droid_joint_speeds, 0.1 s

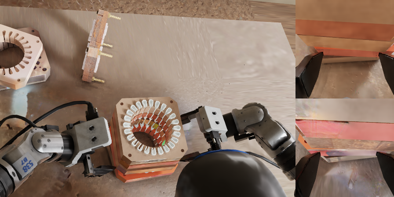R joints -44 -69 35 -7 46 10 67, 237 -83 42, -9 83 -55, 100 10 -1, 72. L joints -94 95 -104 -27 -66 -1 -33, 225 70 45, 12 -83 -55, -99 -13 -2, 73. Camera 2 199 706, 44 -30 -85, -13 -96 26

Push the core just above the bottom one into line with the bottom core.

[0.05, -0.05, -0.02, -0.07, 0.03, 0.00, -0.08, 0.11, 0.01, -0.01, 0.00, 0.00, 0.00, -0.01, 0.00, 0.11]
